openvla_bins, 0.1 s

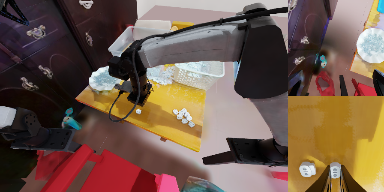R -11 32 480, 5 58 81, 41 -76 52, 16. L -426 -238 325, 4 16 99, 100 4 -5, 98. Camera 425, -2 -59 -81

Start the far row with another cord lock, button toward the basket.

128 128 128 128 128 128 35 128 128 128 128 128 128 255
